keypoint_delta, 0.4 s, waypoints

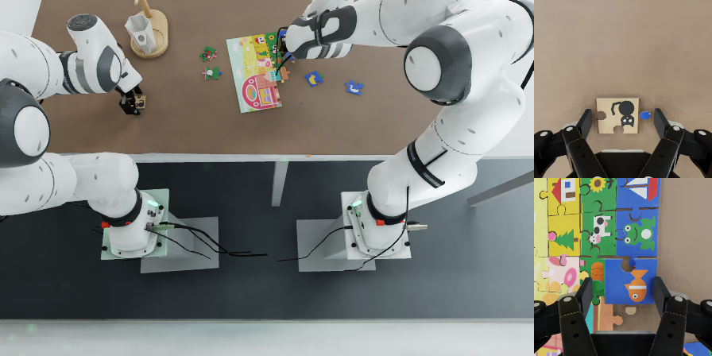R 94 872 770, -29 93 24, 95 24 21, 61. L -427 908 588, 0 100 0, 5 0 -100, 79. Camera 913, 1 94 33, 100 -1 0

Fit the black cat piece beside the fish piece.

R499500501512504500494498495 L500500499499500521501501479
